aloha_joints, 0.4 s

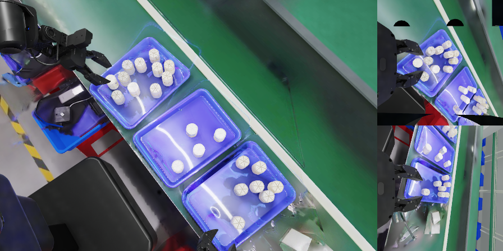R joints -17 -111 51 -138 -97 3 -19, 403 -344 154, 65 17 -74, 26 -97 0, 56. L joints 20 69 22 -127 57 66 -18, 402 339 105, 41 -28 -87, -57 -82 0, 57. Camera 374 -209 1021, 16 23 -96, 82 -58 0
[0.352, 1.209, 0.383, -2.208, 0.995, 1.154, -0.306, 0.53, -0.299, -1.945, 0.885, -2.410, -1.687, 0.044, -0.339, 0.52]

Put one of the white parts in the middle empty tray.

[0.361, 1.197, 0.283, -2.160, 0.928, 1.054, -0.302, 0.52, -0.298, -1.945, 0.885, -2.410, -1.687, 0.044, -0.339, 0.52]
